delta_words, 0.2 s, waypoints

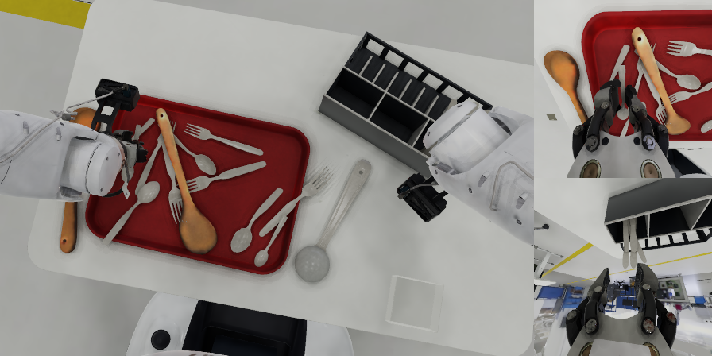R 318 782 192, 32 91 26, -67 3 74, 44. L -259 945 222, 7 94 33, 98 1 -22, 7. Camera 998, 0 99 17, 100 0 0

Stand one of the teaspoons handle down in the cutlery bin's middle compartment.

R open 1 L up 14 tipaway 0 close 7
